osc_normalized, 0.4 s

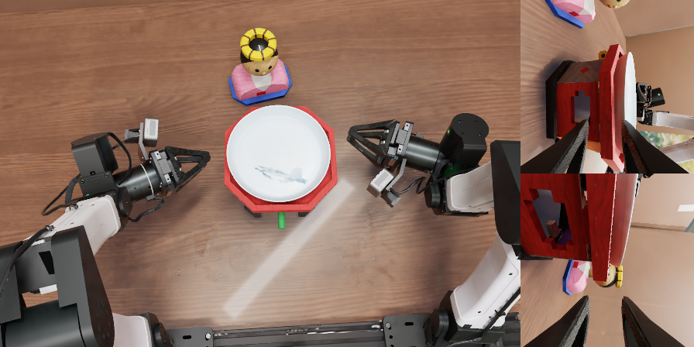R 350 -125 113, 40 92 -5, -5 7 100, 29. L 317 153 116, 40 -88 -25, -6 -30 95, 30. Camera 30 52 850, 33 0 -94, -6 -100 -2

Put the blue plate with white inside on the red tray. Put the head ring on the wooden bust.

[0.007, 0.024, 0.008, -0.008, -0.013, -0.025, 0.36, -0.086, 0.009, -0.037, -0.191, 0.097, -0.050, 0.35]
